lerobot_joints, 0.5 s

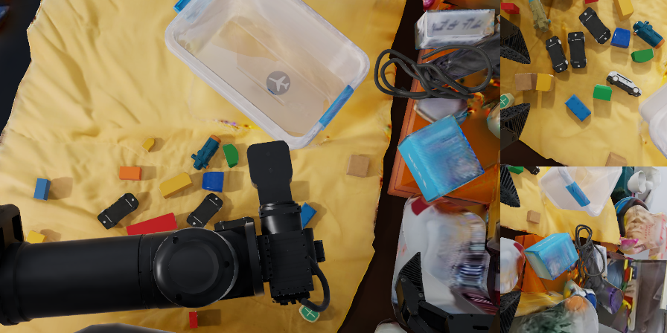R joints 60 -10 -4 -143 -6 25 4, 261 -230 226, 79 12 -60, 16 -99 1, 95. L joints -19 22 -72 -108 108 -4 90, 207 -28 109, 3 -2 -100, 35 -94 3, 51. Camera 165 6 993, 18 4 -98, 21 -98 0
{"right_j1.pos": 59.6, "right_j2.pos": -10.2, "right_j3.pos": -3.9, "right_j4.pos": -143.4, "right_j5.pos": -6.3, "right_j6.pos": 25.1, "right_j7.pos": 3.5, "right_grip.pos": 100, "left_j1.pos": -18.6, "left_j2.pos": 22.3, "left_j3.pos": -72.2, "left_j4.pos": -108.0, "left_j5.pos": 108.1, "left_j6.pos": -3.6, "left_j7.pos": 89.8, "left_grip.pos": 54}

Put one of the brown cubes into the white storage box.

{"right_j1.pos": 59.6, "right_j2.pos": -10.2, "right_j3.pos": -3.9, "right_j4.pos": -143.4, "right_j5.pos": -6.3, "right_j6.pos": 25.1, "right_j7.pos": 3.5, "right_grip.pos": 100, "left_j1.pos": -17.0, "left_j2.pos": 20.8, "left_j3.pos": -76.7, "left_j4.pos": -105.2, "left_j5.pos": 106.6, "left_j6.pos": -9.9, "left_j7.pos": 87.5, "left_grip.pos": 54}
